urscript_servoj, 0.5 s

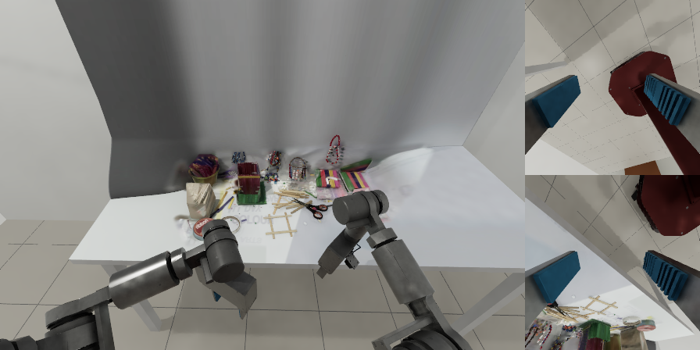R joints 146 -115 88 48 -8 -97 -25, 459 -190 71, 13 13 -98, -71 70 0, 74. L joints -123 -104 155 -74 -25 99 -37, 349 90 59, 0 0 -100, -52 -85 0, 74. Torso joints 166. Base. Camera 57 2 733, 77 1 -63, 1 -100 0
servoj([2.5528, -2.0131, 1.5302, 0.8442, -0.1375, -1.7013, -0.4406]) # right
rq_move(0) # right
servoj([-2.1445, -1.8099, 2.7122, -1.2924, -0.4312, 1.7353, -0.6392]) # left
rq_move(0) # left
set_torso([0.166])
set_base([0.000, 0.000, 0.0000])

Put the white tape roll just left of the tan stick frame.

set_base([0.025, 0.000, 0.0000])
